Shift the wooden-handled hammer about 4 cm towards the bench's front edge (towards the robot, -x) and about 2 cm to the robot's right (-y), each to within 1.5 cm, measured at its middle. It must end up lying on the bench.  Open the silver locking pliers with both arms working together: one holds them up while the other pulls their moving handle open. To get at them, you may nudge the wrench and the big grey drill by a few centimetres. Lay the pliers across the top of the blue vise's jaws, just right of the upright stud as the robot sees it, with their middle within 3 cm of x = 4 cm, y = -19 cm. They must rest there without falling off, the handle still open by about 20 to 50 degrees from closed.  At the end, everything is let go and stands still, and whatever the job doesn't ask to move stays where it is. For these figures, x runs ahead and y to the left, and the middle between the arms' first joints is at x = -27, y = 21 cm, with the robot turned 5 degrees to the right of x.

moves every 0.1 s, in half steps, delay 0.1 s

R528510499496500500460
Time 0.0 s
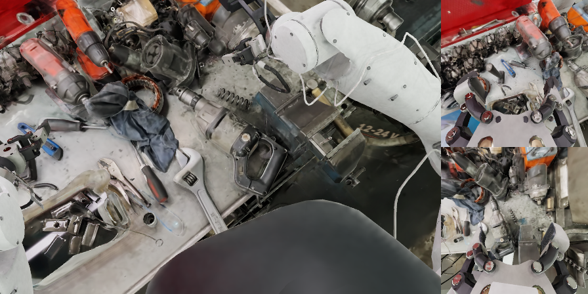C571 R510671365465580548582501558120e600645302 L400667315475557578595500530120e421681206

R557522497494500499460
R573528499492502498460
R548518499494500499460e540484481
R548516499493500501470e540480481
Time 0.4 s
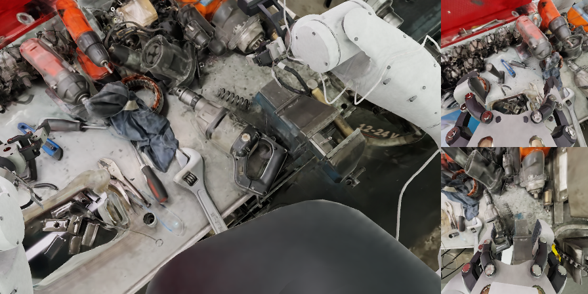C571 R520675364465583543582504558063e606644298 L400667315475557578595500530120e421681206

R560520499494500499484
R573528499492502498500
R548520496494500499500
R548518499494500499500
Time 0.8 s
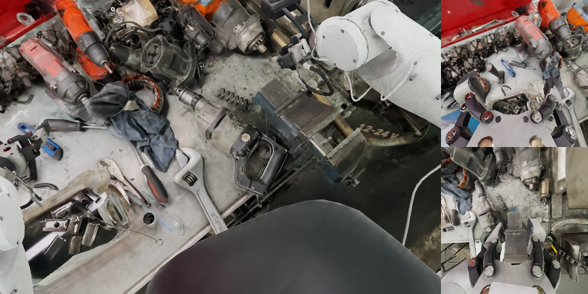C571 R532679364466585539582506557048e614642294 L400667315475557578595500530120e421681206

R558520498493500501500
R575526500491502500500
R552518501494502499500
R549520502494502499500e524484481
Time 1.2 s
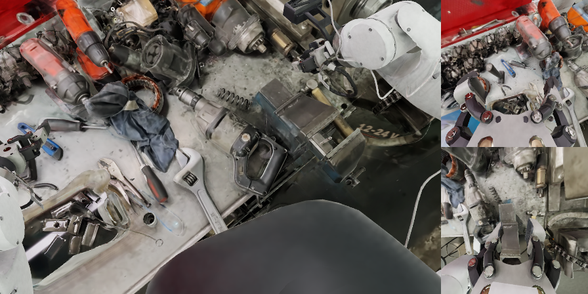C571 R543683363466588535581508557048e620641289 L400667315475557578595500530120e421681206

R558524498493500501500e527482476
R577528501492502498500
R550518500494502499500
R541532500492502498500
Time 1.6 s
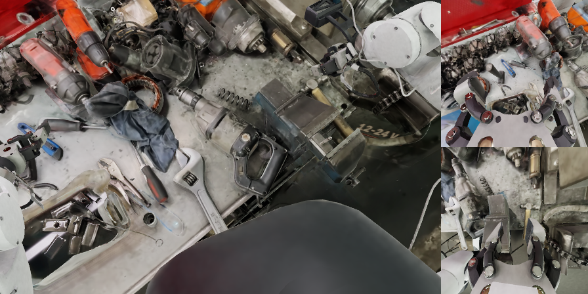C571 R553687363466589531581511557048e625639285 L400667315475557578595500530120e421681206

R547546498489500499500
R553552499488502498500
R540558501488502498500
R527568501486502497500
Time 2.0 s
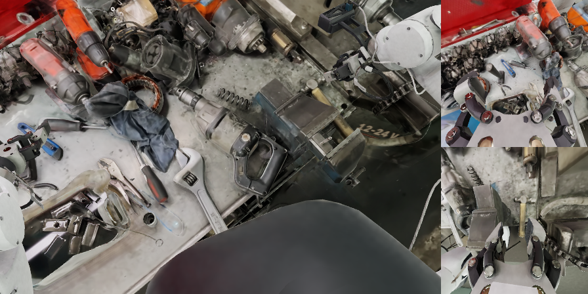C571 R561696363467591524581514556048e625639284 L400667315475557578595500530120e421681206

R521572500486502497500
R510544499490500497500
R506536501494500499500
R504536502494500499500
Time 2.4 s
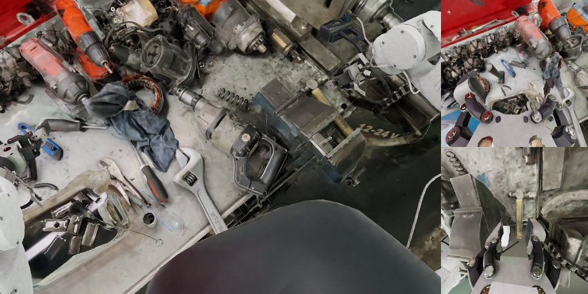C571 R564706363469593518582517555048e623642285 L400667315475557578595500530120e421681206

R507542499492502498500
R504534500494502499500
R504528500
R502522501496500498500
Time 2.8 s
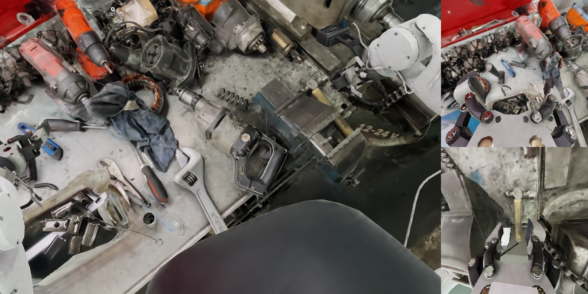C571 R565712364469594515582518554048e622643287 L400667315475557578595500530120e421681206

R503518499
R503518499496500498500
R504518500
R502518501496500500500
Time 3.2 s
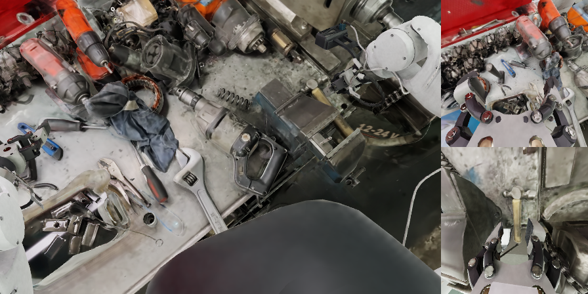C571 R565715364470595513583519553048e621644288 L400667315475557578595500530120e421681206

R502512501e496494507
R501506498e498490504
hold
hold
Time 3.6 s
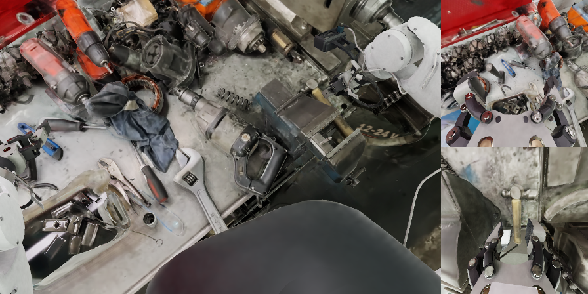C571 R565717364471595511583519553048e620644289 L400667315475557578595500530120e421681206

hold
hold
R494524503500498500500
R490544506
R491552504498496499500
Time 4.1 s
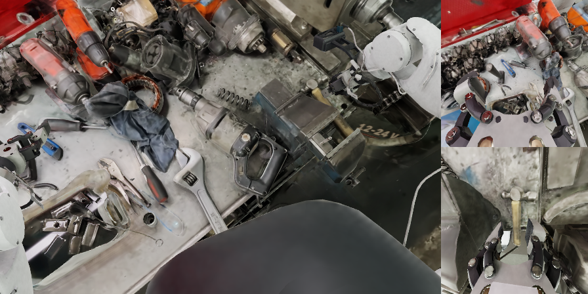C571 R564720365470595512582520554048e619645289 L400667315475557578595500530120e421681206

R494542503
R496524503
R497522501
R496522503
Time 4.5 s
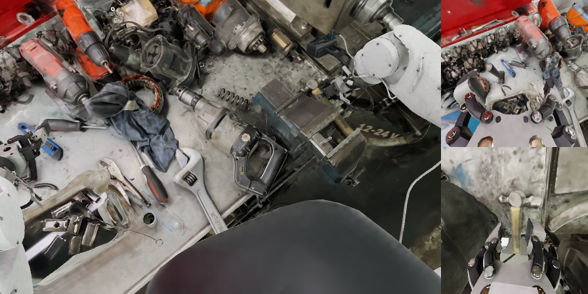C571 R562726365470595511581520555048e616647291 L400667315475557578595500530120e421681206

R497522501
R497518501
R499518502
R497518501
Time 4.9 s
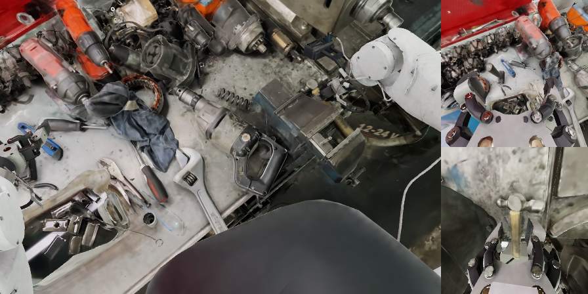C571 R561729366470595511581520555048e615648292 L400667315475557578595500530120e421681206

R497518501
R498514499
R500508500501498498460
R502504501501498498460
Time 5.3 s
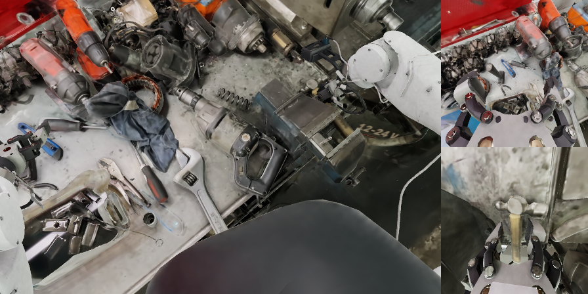C571 R561732366470595511581519555031e614649292 L400667315475557578595500530120e421681206

R500502500500500500464
R503502499500500500474
R502502501500500500474
R502502501500500500474
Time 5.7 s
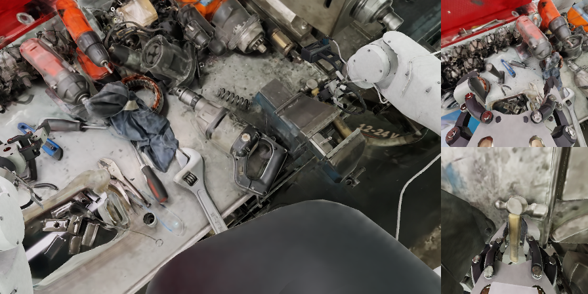C571 R561732366470595511581519556026e614649292 L400667315475557578595500530120e421681206

hold
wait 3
R507490492
R511476488500498500490
R522478476500488500490
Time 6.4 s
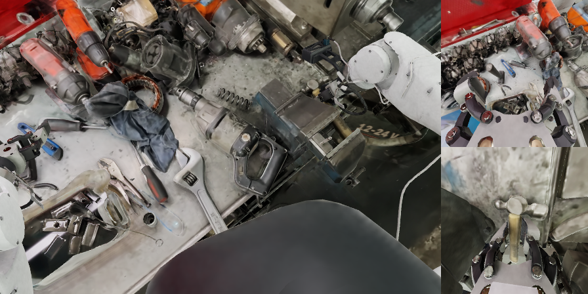C571 R563730364470595510580519557026e616648291 L400667315475557578595500530120e421681206

R522486476502482501490
R522494480500486500490
R519500483500488500490
R514500483500490500490
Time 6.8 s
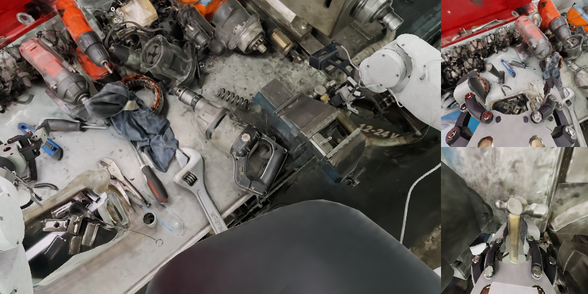C571 R567730360469595507575519564026e619646288 L400667315475557578595500530120e421681206

R513500484502492501490
R508498490502492501490
R505504496
R501508498
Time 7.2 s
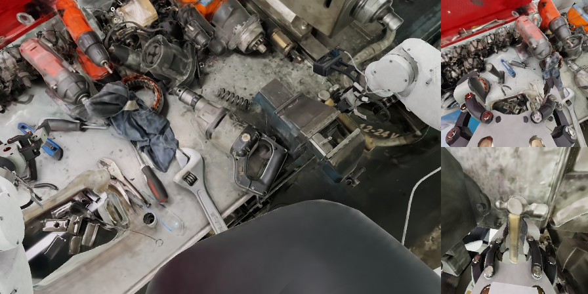C571 R569730358469595506572519567026e621646287 L400667315475557578595500530120e421681206

R501508498
hold
hold
R498494499500500500514
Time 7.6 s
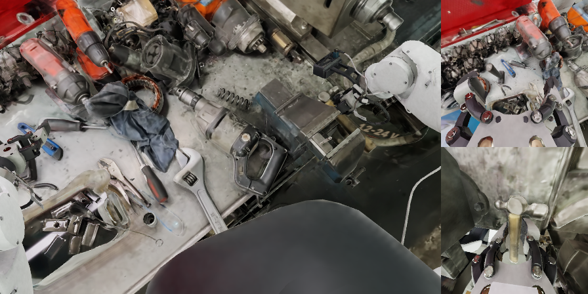C571 R569732357469595506572519567026e621646287 L400667315475557578595500530120e421681206

R498488499500500500514
R498488499500500500513
R498490504
R497494501
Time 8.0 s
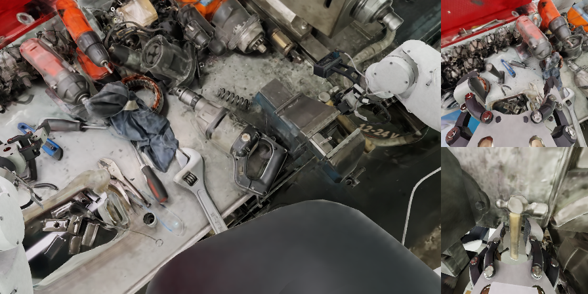C571 R570731357469595506572519567039e621646287 L400667315475557578595500530120e421681206

R497496501
R497496501
R497496501
R499496502
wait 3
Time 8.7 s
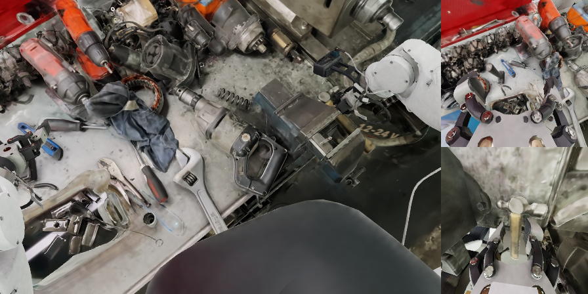C571 R569730357469595506572519567040e622644286 L400667315475557578595500530120e421681206

hold
R513456498
R528410495
R515384510502500501475
R493388517502500501475
R466390525504500502484
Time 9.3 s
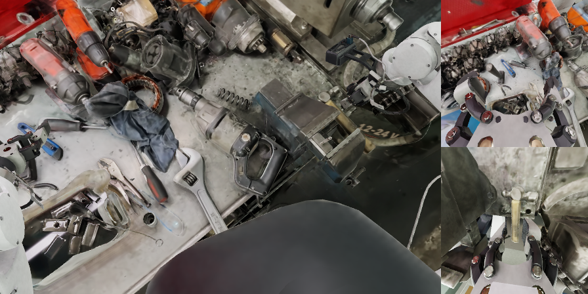C571 R573711357470595505572519567017e624641285 L400667315475557578595500530120e421681206

R454392530
R441402525
R438412518
R435436503
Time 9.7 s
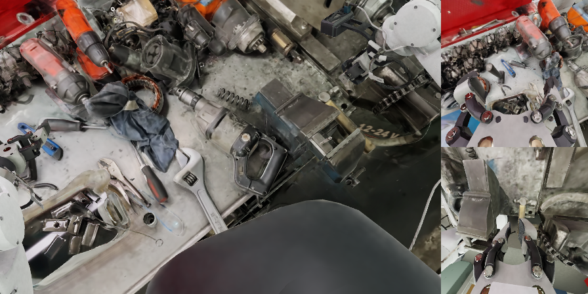C571 R561690361469595506572519567016e619638290 L400667315475557578595500530120e421681206

R431456492501498498500
R448476487e484476516
R444490481e489474512
R446500473502500496500
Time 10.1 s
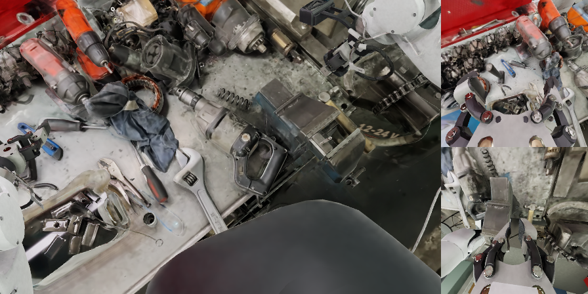C571 R551686359470595506572519567016e616636294 L400667315475557578595500530120e421681206

R435502465500498496500
R433506464500496496500
R433508464500496496500
R434510462e477484517
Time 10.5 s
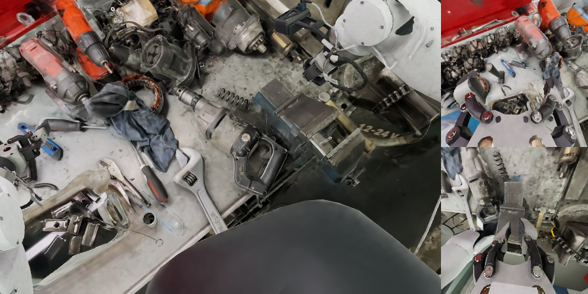C571 R539686352472596506572517567016e613634296 L400667315475557578595500530120e421681206

R455508473e484480512
R459506475500498496500
R446508470500500496500
R431510460500496496500
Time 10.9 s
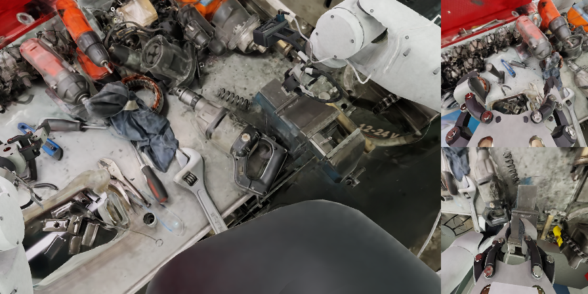C571 R528687346474596505573516567016e609632298 L400667315475557578595500530120e421681206

R455508473
R457508474502498496500e474478513
R447510471e467474519
R434508462501496494500
